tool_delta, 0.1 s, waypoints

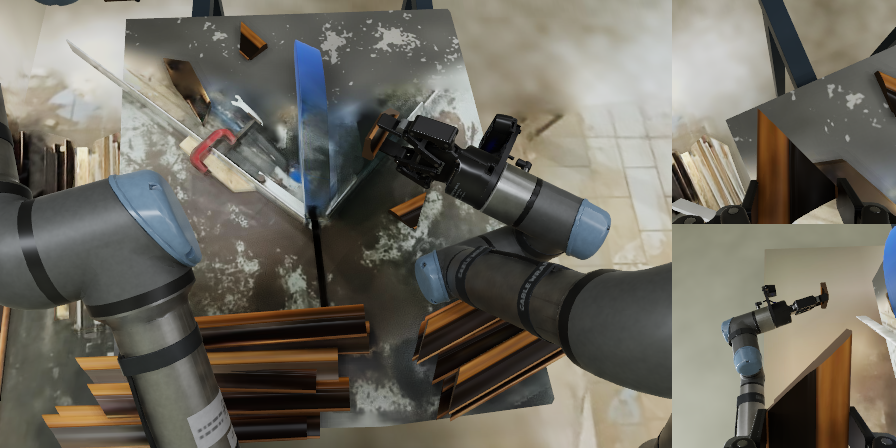R 97 641 393, -88 -1 47, 0 100 0, 55. L -348 744 738, 10 95 29, 95 0 -33, 55. Camera 939, 5 93 37, 100 -5 0

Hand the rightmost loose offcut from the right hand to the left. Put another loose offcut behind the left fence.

R499501501500500501460 L495508606503500490459
